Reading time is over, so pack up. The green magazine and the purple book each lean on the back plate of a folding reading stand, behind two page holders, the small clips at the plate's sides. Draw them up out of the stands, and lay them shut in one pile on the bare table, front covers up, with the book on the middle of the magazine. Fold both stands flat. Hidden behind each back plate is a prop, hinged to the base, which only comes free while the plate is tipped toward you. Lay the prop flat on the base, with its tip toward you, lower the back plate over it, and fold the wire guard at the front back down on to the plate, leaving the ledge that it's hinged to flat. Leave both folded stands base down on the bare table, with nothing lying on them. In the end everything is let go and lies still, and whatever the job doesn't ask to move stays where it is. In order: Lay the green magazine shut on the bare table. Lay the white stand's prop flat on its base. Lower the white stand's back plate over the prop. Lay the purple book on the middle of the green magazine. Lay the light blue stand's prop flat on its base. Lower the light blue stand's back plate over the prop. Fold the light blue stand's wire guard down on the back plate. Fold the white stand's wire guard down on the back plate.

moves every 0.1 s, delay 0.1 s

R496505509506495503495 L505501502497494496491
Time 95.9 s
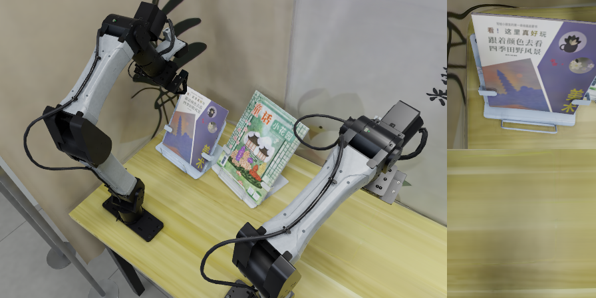C549 R579649363528587539581500442098 L466651442525588541581504441098

R493510517512491506495 L510502505493488493491
R489513526518487509491 L514502508490483490486
R488509530522485509494 L517501509489481488490
R487505534525483508491 L519498508489480486486
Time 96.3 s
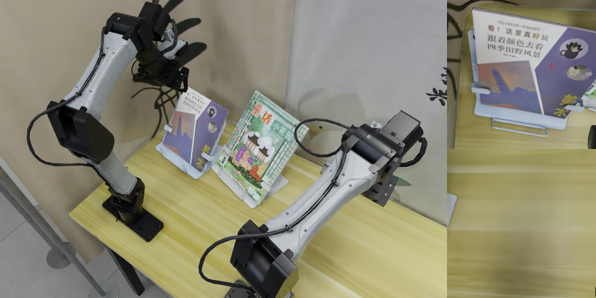C549 R577655366518586547584511447090 L468653444524589538587497451083

R486502535526482508494 L520496506489479485491
R485502536527482508491 L520495506489478485486
R485500536527482507494 L520496506489478485490
R485500535527482507492 L520497506488478485485
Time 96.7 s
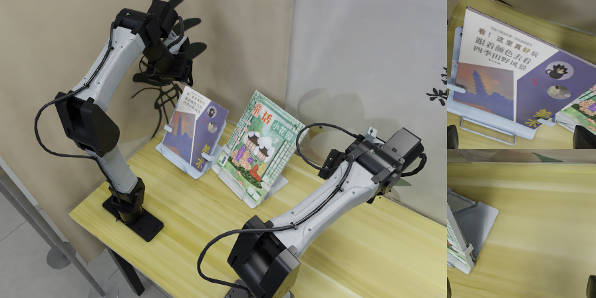C549 R573661375501576564587531462079 L473654447527590534594483471066

R486498534528482507494 L521497506488479485490
R487498534528482508491 L521496507489479485486
R487500533528482509494 L522496508489479485491
R488502533527482509492 L522495509489478484486
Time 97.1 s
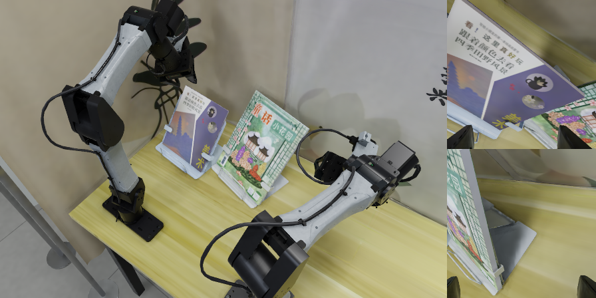C549 R569665383484560578588545483069 L478655448531591529595470494048

R487502533527482509494 L523494510490478484490
R487500532528482509491 L523495511490478484486
R484499532528481509494 L523495511490479484491
R484498531528481509492 L523494512490479484486
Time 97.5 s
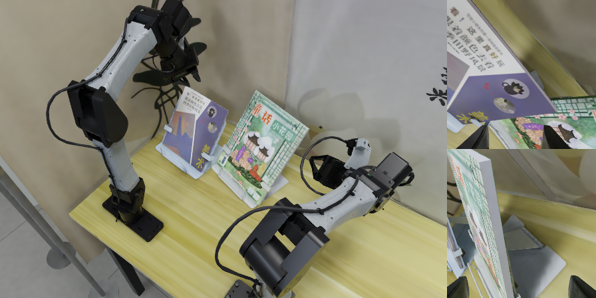C549 R566671393465537586582557509057 L484656450536590525589459521028

R485496528527482509494 L522494511491480485490
R489492520522486506500 L519493509493485488495
R490489517520487504494 L517493508494487489491
R491487515518488503494 L515493508495488490491
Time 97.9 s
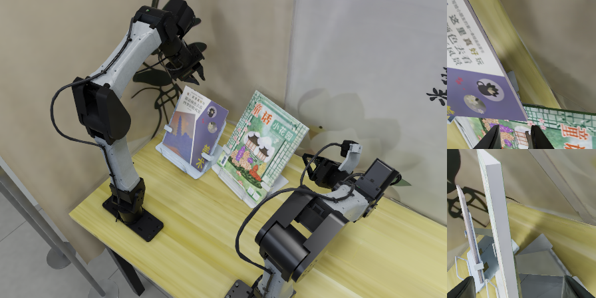C549 R563675400454519587574561527050 L488656452540588524580454538017

R490491513516489503500 L515494507496489491495
R491494510513490503500 L514494507497491491500
R493491507512492501500 L512495506497493493500
R494488504509493499500 L512496507496492493491
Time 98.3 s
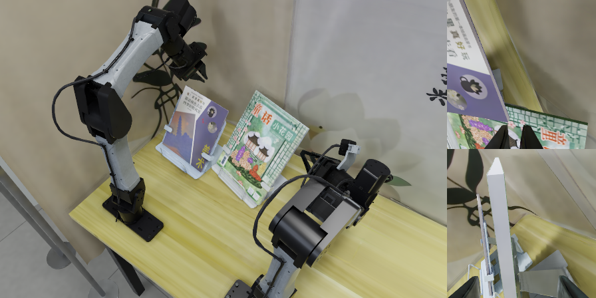C549 R562676404447505584568562539046 L491656453543587525572451548009

R494488500507495497500 L513498507495491492491
R494490499505496497500 L515496507495490491500
R494494499503497498500 L515495507496491491500
R495497499 L512496505497494493500
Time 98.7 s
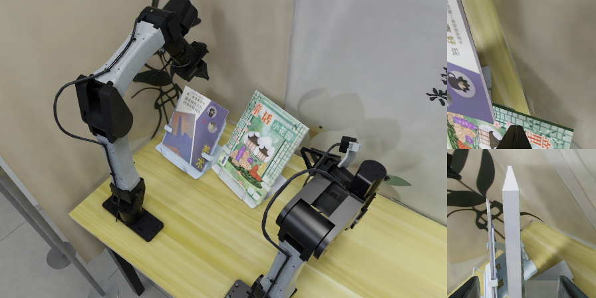C549 R562673405444501583567558545046 L493656455545586525565450557000

R495499500 L509498504498496495500
R497501500 L507498503499498497500
R498501500 L507498502
R499502500 L506499502
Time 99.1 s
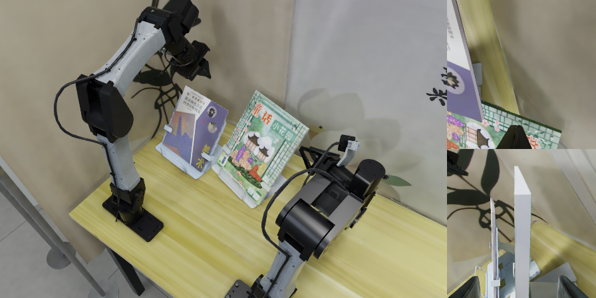C549 R561672405442500582567557547046 L494655455546585525561449561000

R500502500 L506499502
R500502500 L505498503
R501502500 L503497502
L502497501
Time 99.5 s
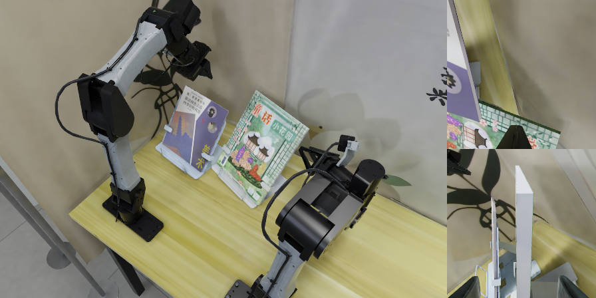C549 R560672404442500582567557547046 L495656456547585525560449562000

L501496500
L501497500
L500498500
hold
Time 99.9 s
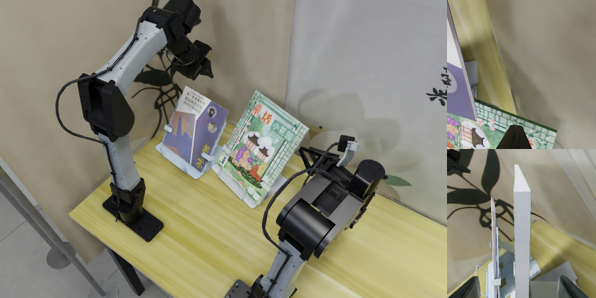C549 R560673405442500582567557547046 L496655456548584525560448561000

hold
hold
R492500510500499500500
R484500518500498500500
R485500518
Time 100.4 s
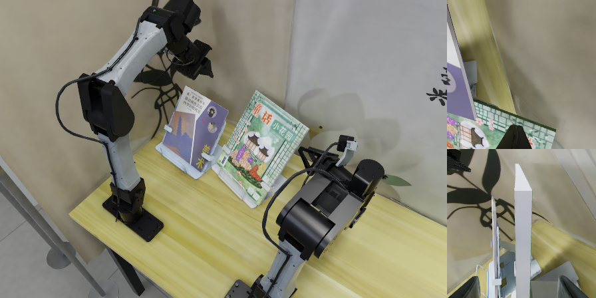C549 R559673405441500581566558548046 L496655456548584525560448561000

R489497520500499500500
R495495520
R494494521
R495495518501501499500
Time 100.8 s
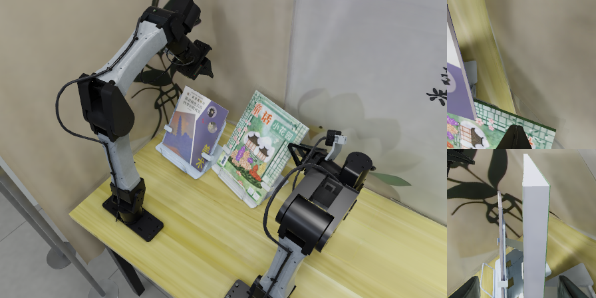C549 R553674410437501578563559551046 L496655456548584525560448561000

R498495516501502499491
R500494515501503499491
R499494514501503499495
R499494513502503499500
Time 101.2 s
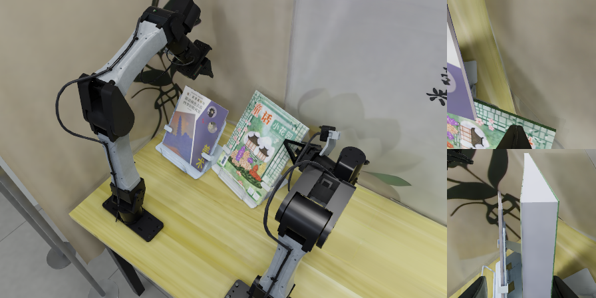C549 R550674414437501577563559551038 L496655456548584525560448561000

R499494513502502499500
R500494513502502499500
R501492512502502498500
R502491509503503498500
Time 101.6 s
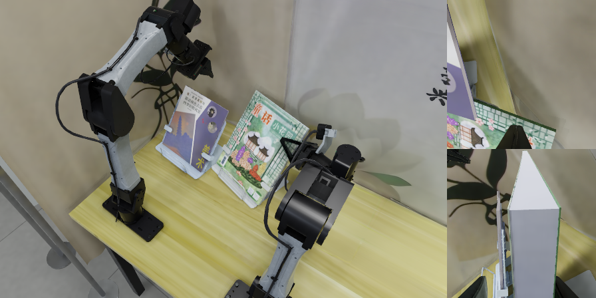C549 R548675416436501577562560550038 L496655456548584525560448561000

R504492507502503498500
R504493506502503499481
R503493505502502499481
R503493505502502498490
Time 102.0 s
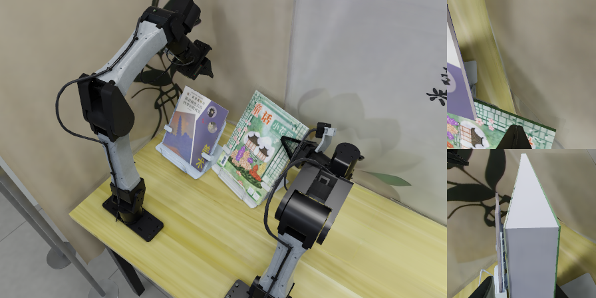C549 R548675417437501578563560550024 L496655456548584525560448561000

R502493504502501498500
R501494503
R500496501
R500498500501500500481
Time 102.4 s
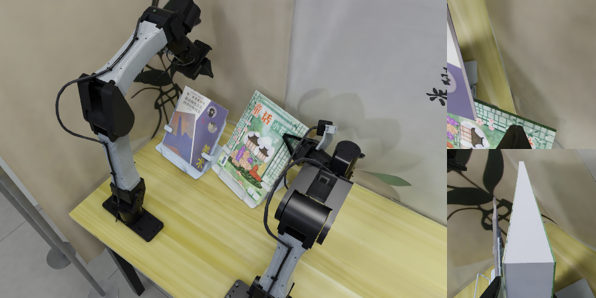C549 R549674418438501579564559550019 L496655456548584525560448561000

R500498500501500500481
R499498499501499500493
R499498499500499500494
R499498499500499500494
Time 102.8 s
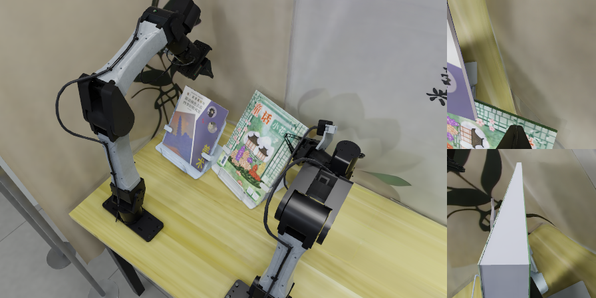C549 R550674418439501579565558549007 L496655456548584525560448561000

R499498499500499500494
R499498499
R499498499
R499498499
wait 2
R499491498503500497494
R499483498505500495494
R491477489509499489494
R484472480514498484494
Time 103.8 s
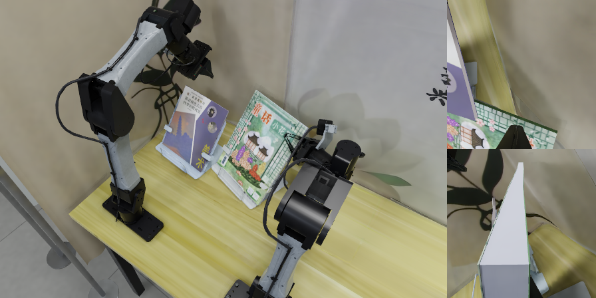C549 R549672418438501579566556551007 L496655456548584525560448561000

R477475472516497481494
R472484467517496481494
R472491466517496481494
R472494466517497480494
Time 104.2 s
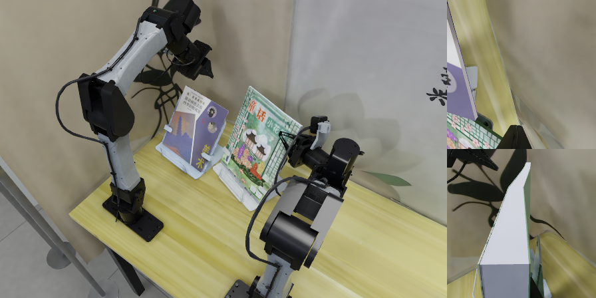C549 R542663410436500577572537559007 L496655456548584525560448561000

R472497466517497480494
R471500467517497480494
R475503472515498483494
R479505478512499486494
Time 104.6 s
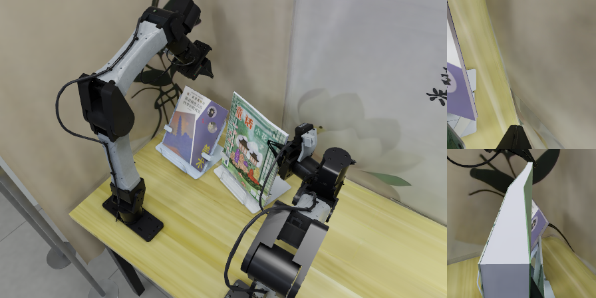C549 R533660399434499575574515566007 L496655456548584525560448561000

R484506483510500488494
R486506487508501490494
R491498492506502493494
R494490496504503495494
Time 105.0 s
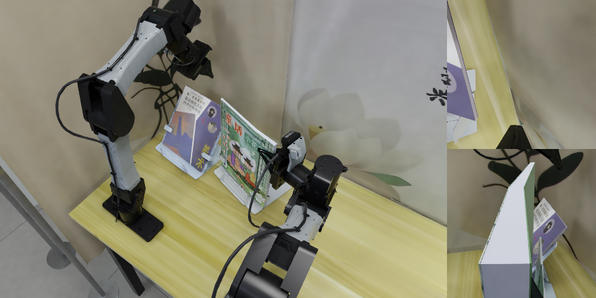C549 R527659393432499573573501568007 L496655456548584525560448561000

R497475498503503497494
R498462499502503498494
R499452500501503498494
R499451500
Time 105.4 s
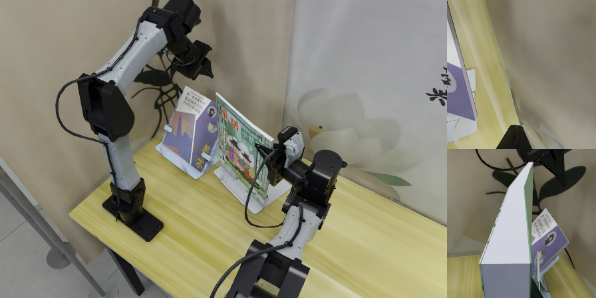C549 R525651391432499573573496568007 L496655456548584525560448561000

R501470501499503500494
R503490503498503501494
R505505505497503501494
R505506505498503501494
